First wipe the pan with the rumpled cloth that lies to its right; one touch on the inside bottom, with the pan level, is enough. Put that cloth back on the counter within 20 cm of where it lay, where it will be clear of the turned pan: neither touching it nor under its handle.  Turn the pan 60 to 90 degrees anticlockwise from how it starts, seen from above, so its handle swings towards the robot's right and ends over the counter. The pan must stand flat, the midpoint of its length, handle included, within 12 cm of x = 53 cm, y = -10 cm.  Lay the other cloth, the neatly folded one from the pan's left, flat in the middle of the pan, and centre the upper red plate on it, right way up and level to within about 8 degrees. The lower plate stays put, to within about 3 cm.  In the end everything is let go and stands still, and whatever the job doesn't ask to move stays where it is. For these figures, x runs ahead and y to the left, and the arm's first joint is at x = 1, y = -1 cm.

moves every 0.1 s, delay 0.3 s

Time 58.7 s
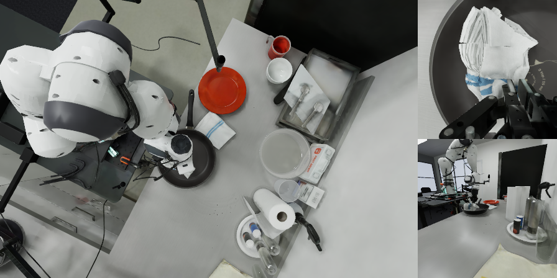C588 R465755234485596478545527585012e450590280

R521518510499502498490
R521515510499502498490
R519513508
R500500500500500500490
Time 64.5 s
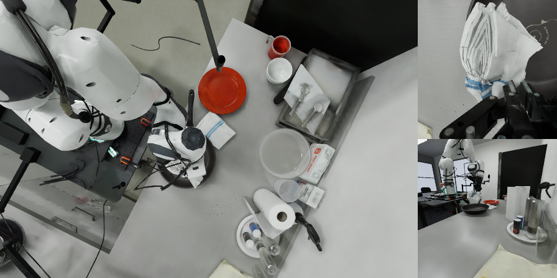C588 R477721227485594468546535582011e428573293

R488498472504499500490
R491499464503498500490
R495499471503498499490
R496499468502498499490
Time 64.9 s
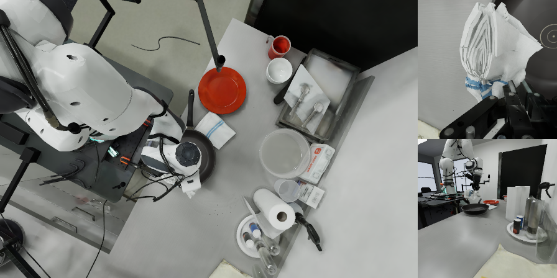C588 R472719217484594469547535581011e427571288

R497499465
R497499459
R497499467
R497499465
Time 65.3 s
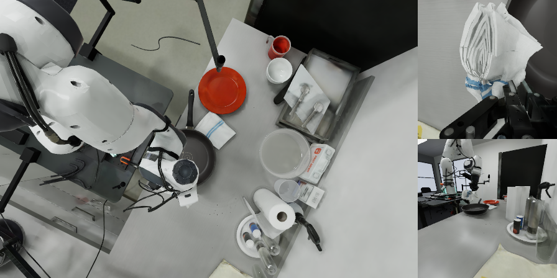C588 R470719207483594471547534582011e430572281

R498499464
R498500458
R498499466
R498499464499499499490
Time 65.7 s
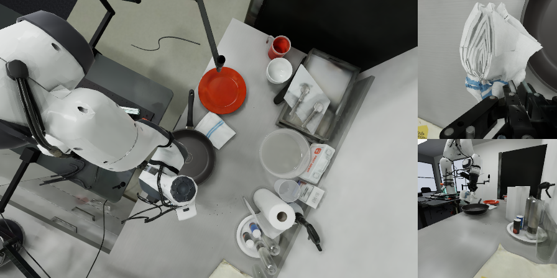C588 R468719194483594472547533582011e433573274

R498499463
R499499458
R499499466
R499498464
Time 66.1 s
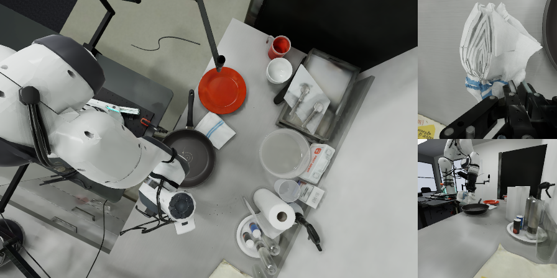C588 R467719183482594471546534582011e435575268

R499498462
R499498457
R499498466
R498498464
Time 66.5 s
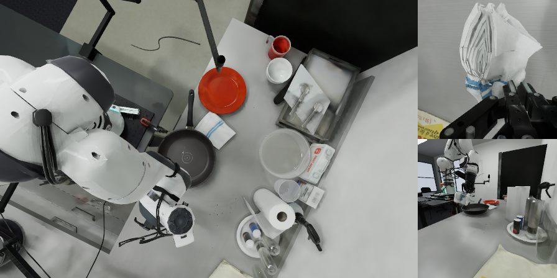C588 R465720172482594470546535582011e437578262

R499498462500499499490
R499498457
R499497466
R498497464
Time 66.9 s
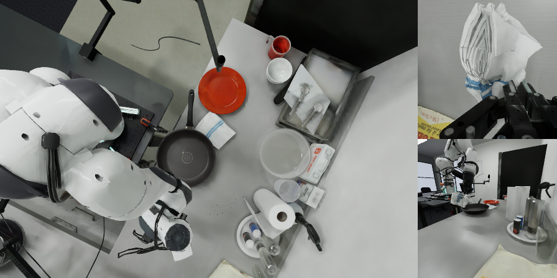C588 R464720159483594470546535582011e438582254

R499497462500499500490
R499496457
R499496466
R499496463
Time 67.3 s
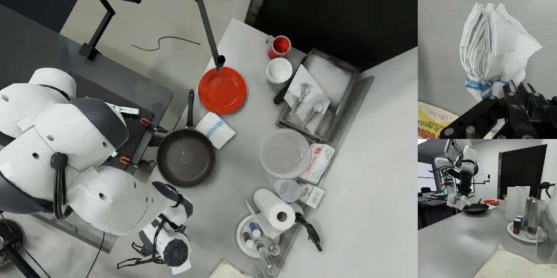C588 R463721149483594469546535582011e439585248

R499496461
R499495455
R499495464
R499495462
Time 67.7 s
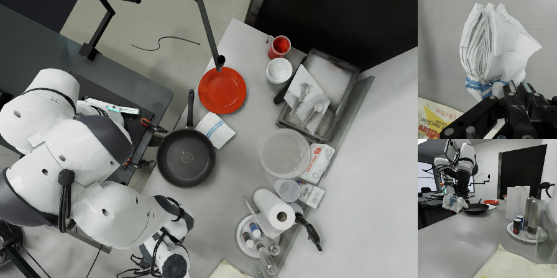C588 R461721138482593469545536582011e439589241

R500495460500500500490
R500495455
R501495463
R500497461
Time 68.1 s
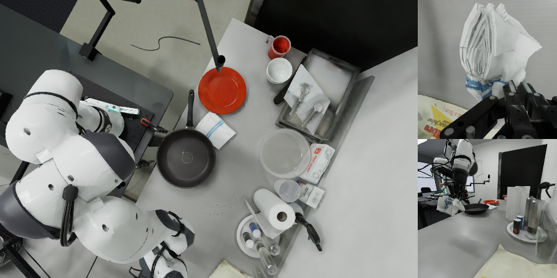C588 R460722126482593469546536581011e439593234

R500498459
R500498453499499500490
R501497462
R502506464
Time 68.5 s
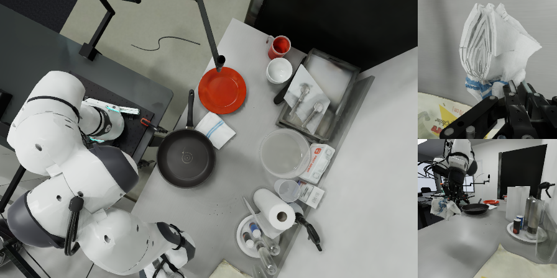C588 R459722115481593469546536581010e438599228

R503515465
R504519465
R504528471
R505534477
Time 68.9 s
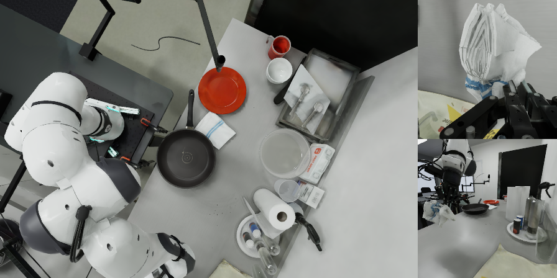C588 R457725104481593468546537581010e437607221

R506531484
R508533489
R509533492
R509528493
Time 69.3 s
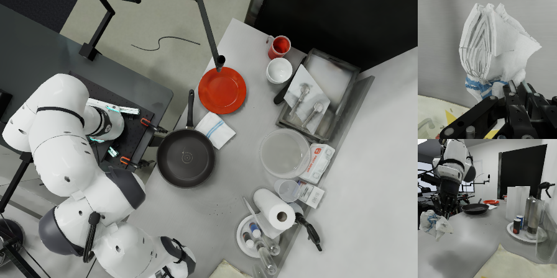C588 R456738098481593469546536581010e436619214

R510530495497499498490
R511531497497500498490
R511527497497500498490
R514521503497500498490
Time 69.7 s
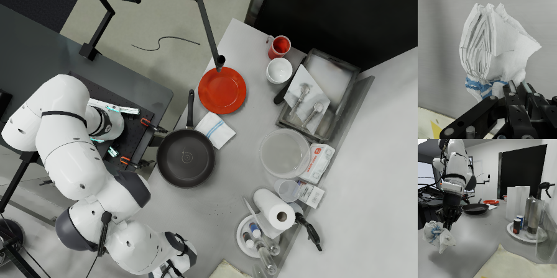C588 R457750098480593470544535582010e436629212

R517516508496500498490
R515505505497500498490
R516501510497500499490
R516497511497500499490
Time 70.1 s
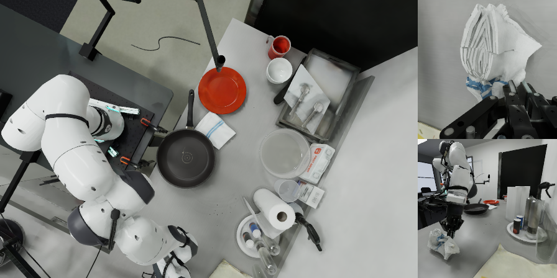C588 R458760101481594470545535582010e437635211

R515495513497500499490
R511494511
R508495512
R506495512
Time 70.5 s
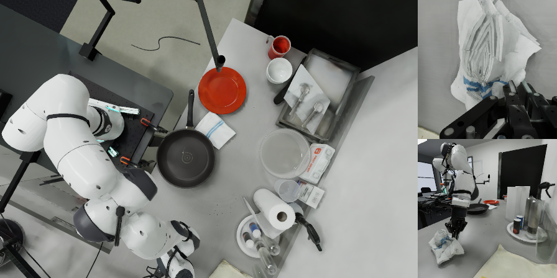C588 R462764104482594470544535582010e438638213

R505495513
R504496514
R504496515
R504496516
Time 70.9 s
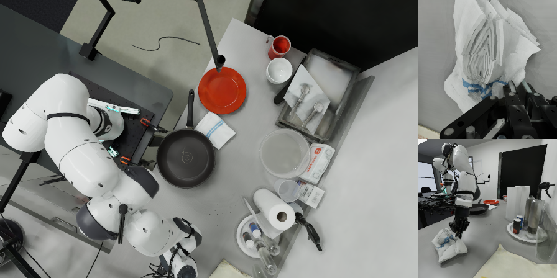C588 R465765106483593469544536582010e440638214

R504497517
R503497516
R501496515
R500496513500502501540
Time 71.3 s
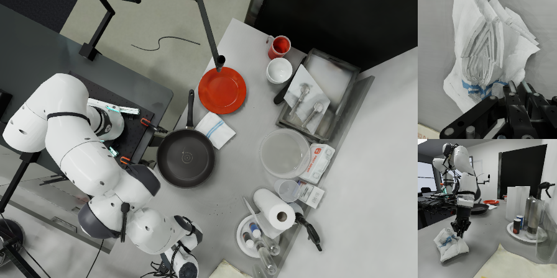C588 R466765107483593468544536582010e441638215

R500496513500502500540
R499496513500501501540
R499495511500501500534
R498493507499501500525
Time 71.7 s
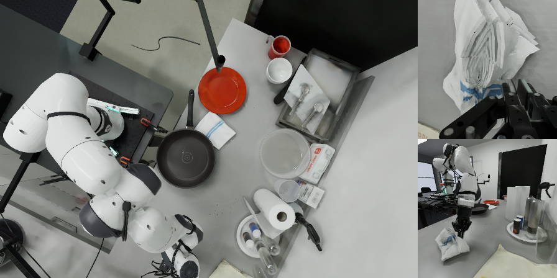C588 R467766108483593468544537582021e442637216

R495492504499501500516
R494492500499501501507
R496493498
R498495498
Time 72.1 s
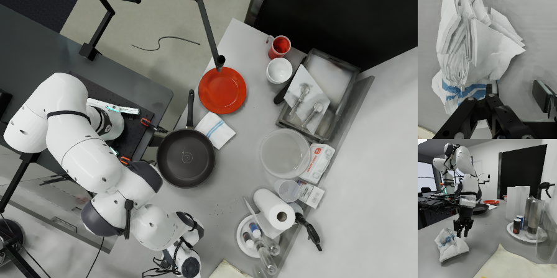C588 R468766111483593468545537581056e443636217

R500498499
hold
R501502500
R501502499
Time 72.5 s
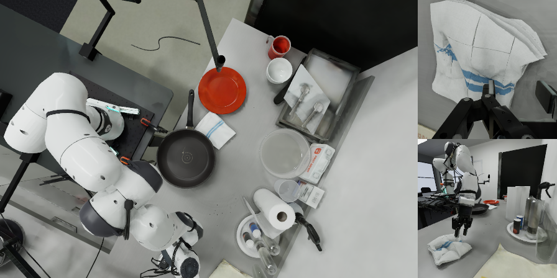C588 R467764111482593467545537581055e443635217

R501502499
R501502498
R501502498
R501502498
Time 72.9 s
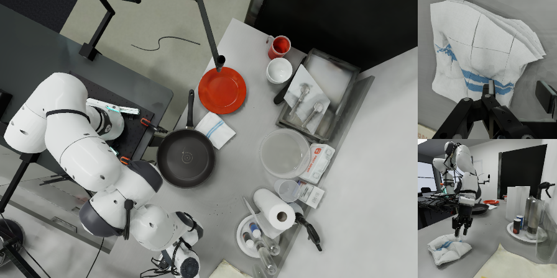C588 R467764112482593468545537581055e443634217

R501502498
R501502498
R501502498
R501501498
R501501498
R501501498
R501501498
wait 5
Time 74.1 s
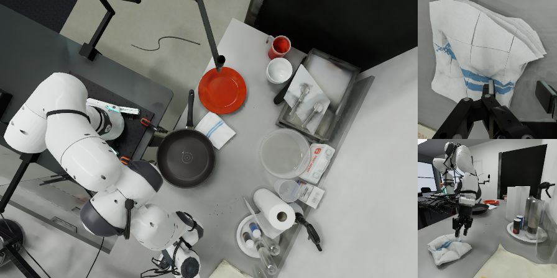C588 R467765111482593467545538581055e443635217

hold
R503477509
R507455516
R511436529
R510425543
R503442543503500500500
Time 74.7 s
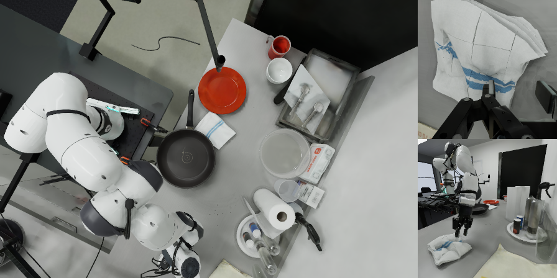C588 R468763110482592466545538581055e444633218

R497459552505504500500
R491474557506507500500
R489480560506509499500
R491484550505507499500
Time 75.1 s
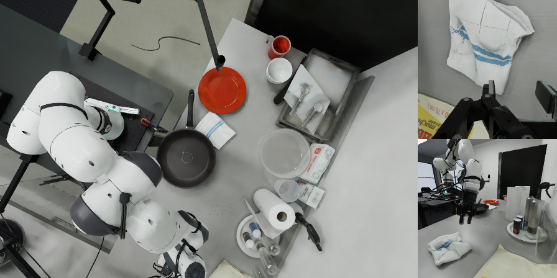C588 R474746115483592465545539580055e447620225

R492487552505507499500
R492489555505508499500
R492491560505509498500
R493492552504508498500
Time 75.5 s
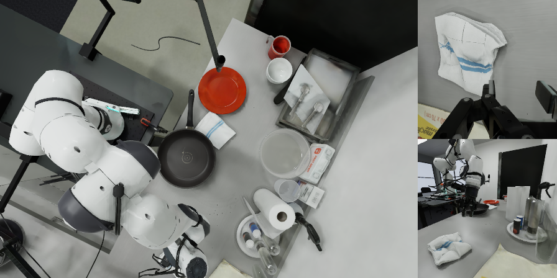C588 R474742127481594470552535578055e448611231

R493492554505508497500
R493491555505509497500
R493491560505510497500
R494491551505508497500
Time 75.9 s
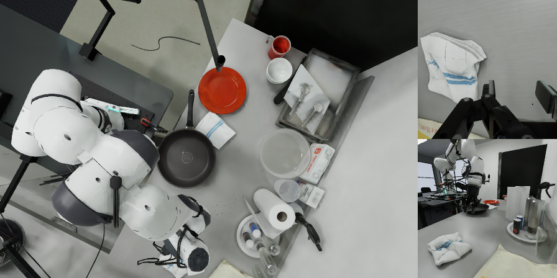C588 R474741140479594474558533575055e449605236

R494491553505508497500
R494491555505509497500
R493491559505510497500
R494491551505508497500
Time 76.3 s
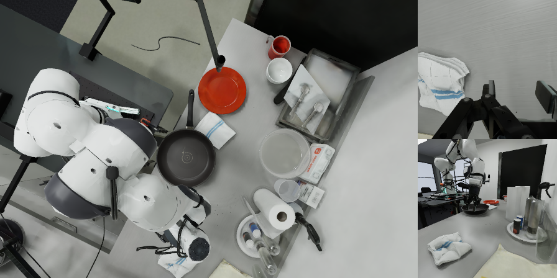C588 R475741152479595479564530570055e449601242

R494491553505509497500
R494491554505509497500
R494491559505510496500
R494491551505508497500
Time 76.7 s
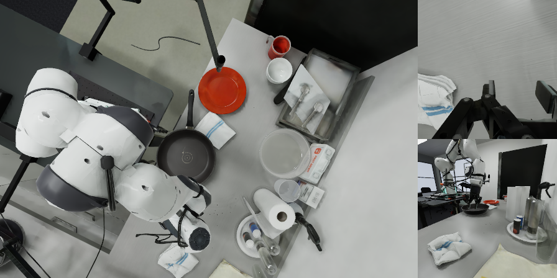C588 R475741164479596483571527566055e449596247

R494491553505508497500
R495491555505509496500
R495492560506510496500
R495492552505508496500
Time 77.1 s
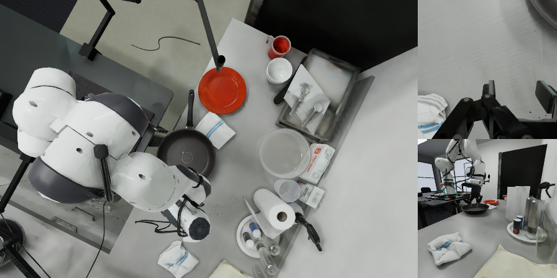C588 R475740177479597488577524559055e447592252

R496492553505508496505
R496491554505509496505
R496492559506510496500
R496492550505508496500
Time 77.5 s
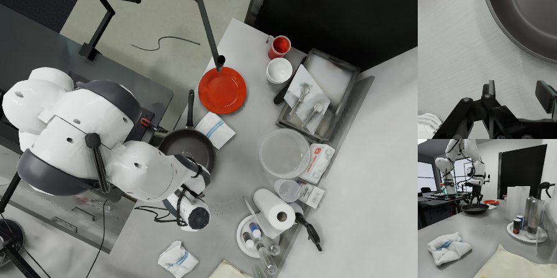C588 R475740189480598493582521554056e446589256

R495492552505508496500
R495491553505509496500
R495491558505510496500
R495491549504508496500
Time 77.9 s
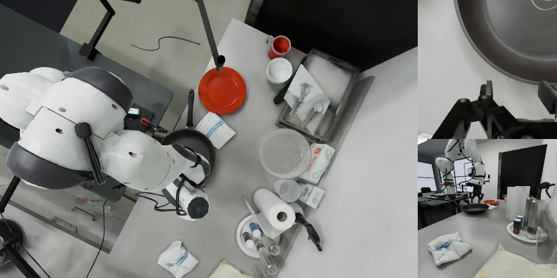C588 R476740201481598498586518547060e444585260

R495491550504508496500
R495492551504509495500
R495492555504510495500
R495492545503508496500
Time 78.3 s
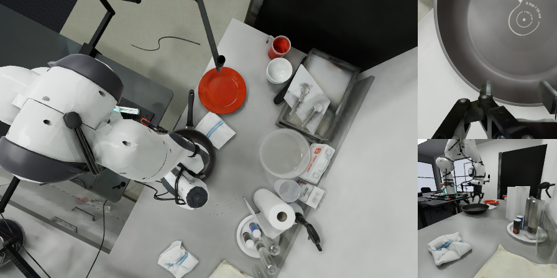C588 R476740214482598503590515540060e442582263

R495491546503508496500
R495491548503509495500
R495491552503510495500
R494491543502508496500
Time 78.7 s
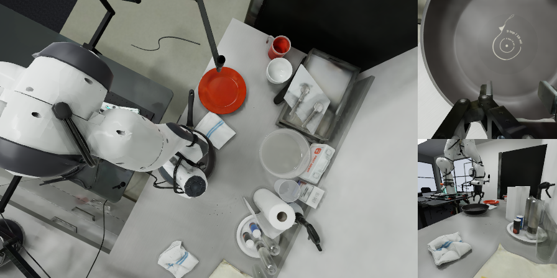C588 R477740227484598508594512533060e440580266

R493491544502508496500
R494491546503509496500
R494491550503510496500
R493491541502508496500
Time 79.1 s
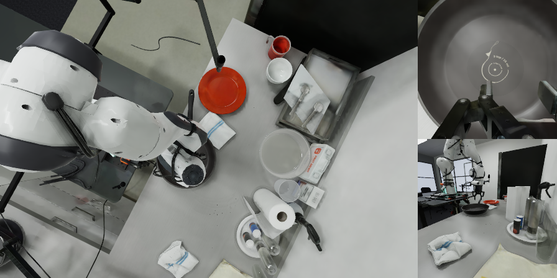C588 R478740239487598512596510525060e438578268

R493491541502508496500
R492491543502509496500
R492491547502510496500
R491491538501508497500
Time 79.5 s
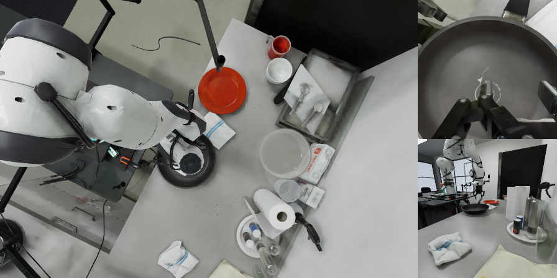C588 R478739252490598517598507516060e436576271

R491491538501508497500
R491491540501508497500
R492491543501509497500
R491491535501507497500
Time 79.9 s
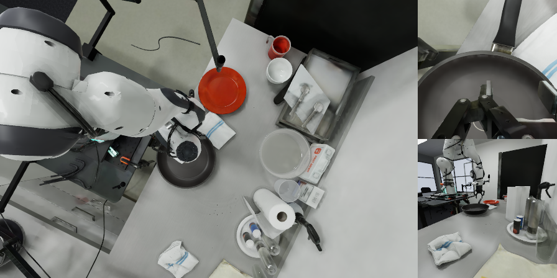C588 R479739265494598521600504508060e435575273

R491491530500507497505
R490491524500506498505
R490491520500506498500
R490491517499505498500
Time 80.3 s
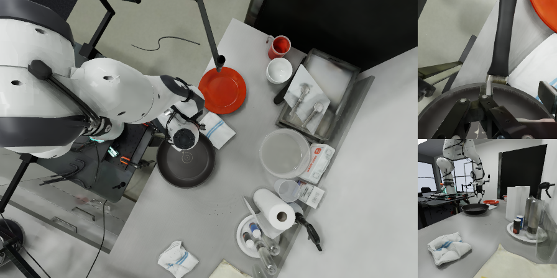C588 R480739278498597525600503500061e435575276

R491491514499504498500
R491492510499503498500
R491492508498503498500
R491492506498503498500
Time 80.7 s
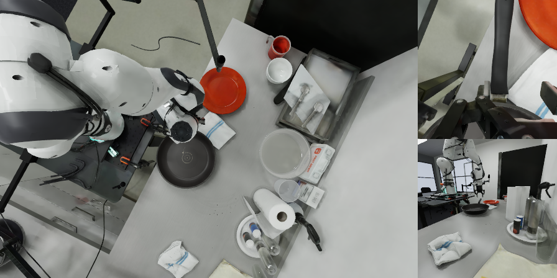C588 R480739285500596527600502494066e435575278

R491492506498502498500
R491492506
R491493504
R492493501
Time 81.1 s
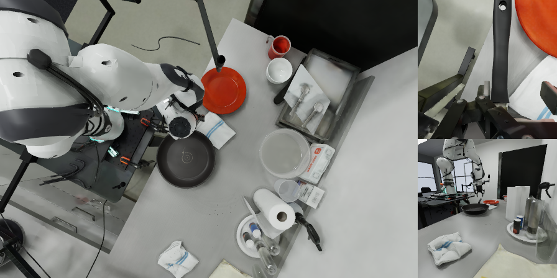C588 R480739289501596528600501491066e434575279

R492493498
R492493497
R492493497
R492493497
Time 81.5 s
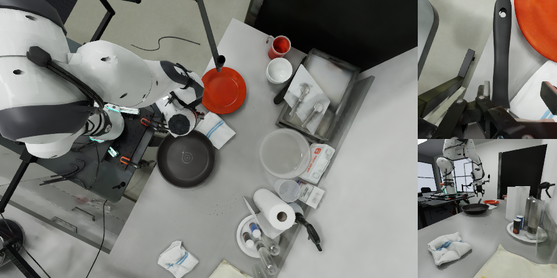C588 R480738291502596528600501490065e434575279

R492493497
R493494498
R495496499
R497498499
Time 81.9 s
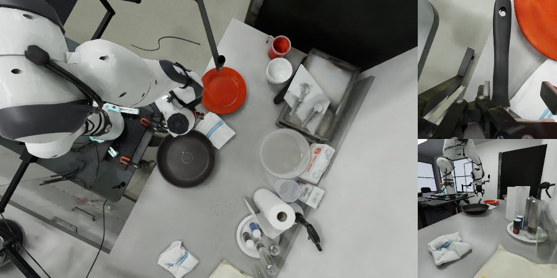C588 R479738291502596527599500490065e434574279

hold
hold
R501502500
R502502500
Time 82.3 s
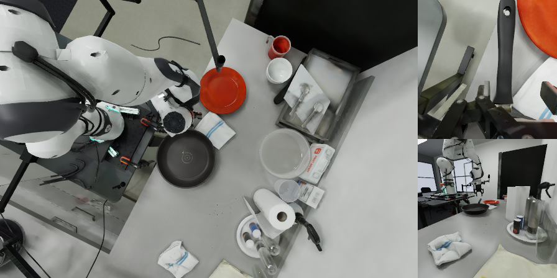C588 R477736291503597526599500490065e432573280

R502502500
R502502500
R502502500
R502502500
R502502500
R502511501
R502521502
R502529504
R503534505
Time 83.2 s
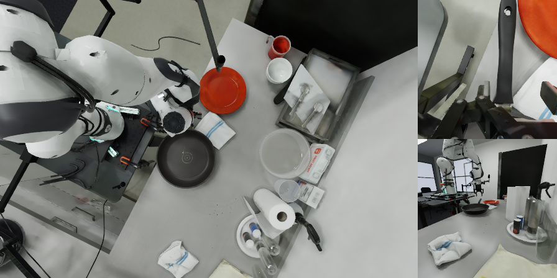C588 R477736291503597526600499491066e432573280

R504535505
R506534505
R506532505
R507528504
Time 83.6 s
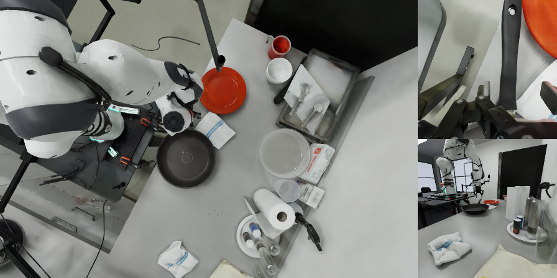C588 R476742292503597526600499491065e437577280

R506524504
R506517502
R506514501
R505513501
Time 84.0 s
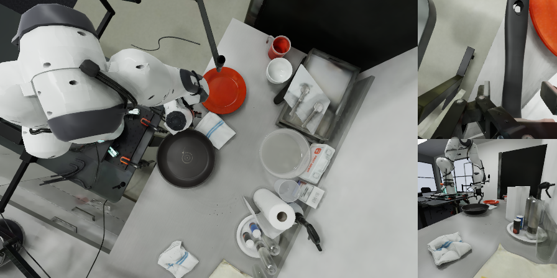C588 R477750294503597526600500491065e445584279

R505512501
R504513501
R504513501
R503512501
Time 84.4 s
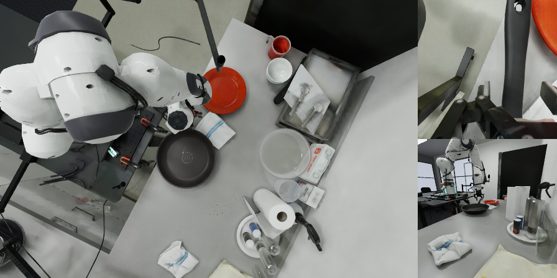C588 R477753295503597526600500491065e448587279

R503509500
R503506499
R503504499
R503503499
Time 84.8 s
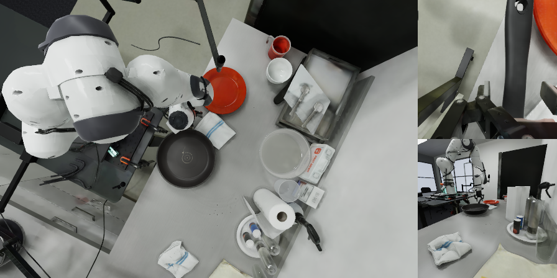C588 R477756296503596526600500491065e450590279

R502503499500501500460
R502503499500501500460
R501502499500501500460
R501502499500501500460
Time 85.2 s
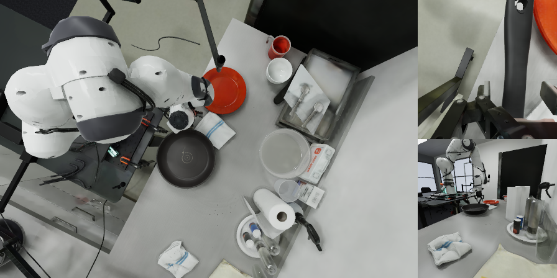C588 R478757296503597526600500491064e451591279

R500501499500500500460
R500500499500500500468
R501499499500500500474
R501499499500500500474
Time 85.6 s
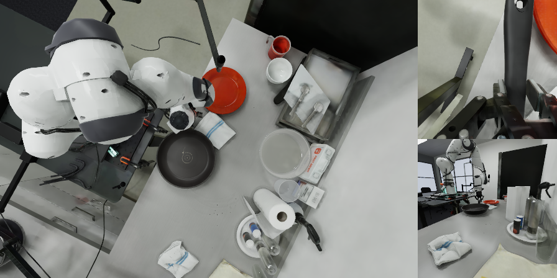C588 R478757295503597526599500490026e451591279

R501499499500500500474
hold
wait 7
R500493500500498500490
R500487500500497500490
